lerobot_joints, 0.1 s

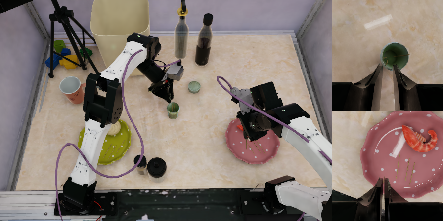R joints 17 63 45 -47 -5 -10, 207 -230 105, 34 21 -92, 48 -88 -3, 1. L joints -24 144 131 -89 53 92, 363 21 90, -43 -69 -58, -90 41 17, 13. Camera -159 30 953, 48 1 -88, -1 -100 -1
{"right_j1.pos": 17.0, "right_j2.pos": 63.1, "right_j3.pos": 44.6, "right_j4.pos": -47.4, "right_j5.pos": -5.4, "right_j6.pos": -9.9, "right_grip.pos": 1, "left_j1.pos": -23.7, "left_j2.pos": 143.6, "left_j3.pos": 131.2, "left_j4.pos": -88.6, "left_j5.pos": 53.2, "left_j6.pos": 91.5, "left_grip.pos": 15}

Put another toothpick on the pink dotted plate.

{"right_j1.pos": 16.2, "right_j2.pos": 61.8, "right_j3.pos": 42.3, "right_j4.pos": -45.7, "right_j5.pos": -3.3, "right_j6.pos": -8.1, "right_grip.pos": 0, "left_j1.pos": -23.5, "left_j2.pos": 143.3, "left_j3.pos": 131.5, "left_j4.pos": -88.8, "left_j5.pos": 56.7, "left_j6.pos": 93.1, "left_grip.pos": 15}
